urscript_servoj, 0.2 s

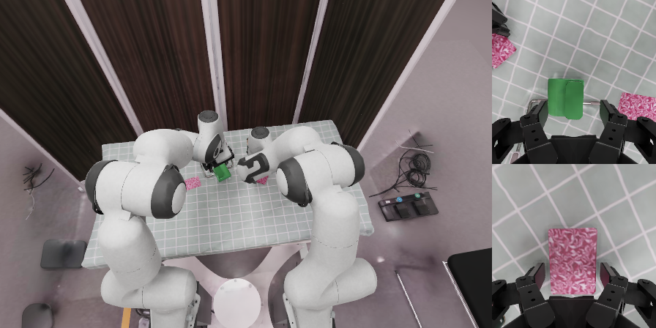R joints 9 29 8 -126 -9 154 92, 523 -78 17, 0 0 -100, -92 39 0, 66. L joints -4 16 -12 -128 3 143 87, 519 95 111, -2 -2 -100, -51 86 -1, 62. Camera -119 -16 1193, 51 -1 -86, -2 -100 0
servoj([0.1588, 0.5061, 0.1427, -2.1982, -0.1567, 2.6921, 1.6073]) # right
rq_move(57) # right
servoj([-0.0615, 0.2750, -0.2172, -2.2404, 0.0506, 2.4949, 1.5123]) # left
rq_move(70) # left

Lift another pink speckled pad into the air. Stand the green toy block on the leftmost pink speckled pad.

servoj([0.1587, 0.5058, 0.1420, -2.1955, -0.1563, 2.6859, 1.6071]) # right
servoj([-0.0729, 0.2872, -0.2023, -2.2343, 0.0915, 2.5134, 1.4933]) # left
rq_move(69) # left
